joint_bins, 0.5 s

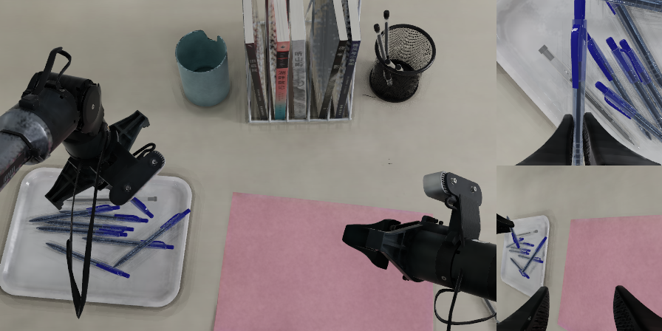R joints 6 69 -20 81 41 -50, 221 -133 134, 40 67 -62, 4 -70 -72, 47. L joints -15 108 -67 -2 53 119, 329 212 60, -1 0 -100, -75 66 0, 7. Camera 3 -4 853, 40 2 -92, 1 -100 -2

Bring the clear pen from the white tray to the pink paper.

128 128 128 128 128 128 121 128 128 127 128 129 128 0
